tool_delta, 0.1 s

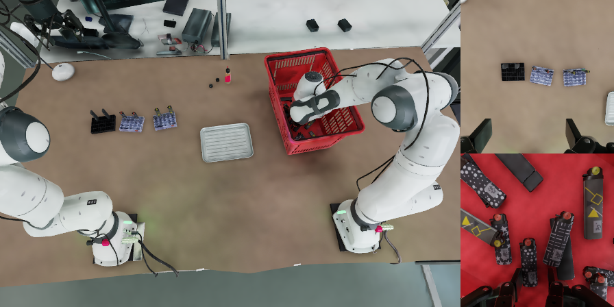R 299 1142 674, -5 100 -3, 70 1 -71, 35. L -570 635 706, 1 100 -1, 99 -1 15, 88. Camera 1166, -1 91 41, 100 1 0

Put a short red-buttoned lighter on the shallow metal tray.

R502495505502501500501
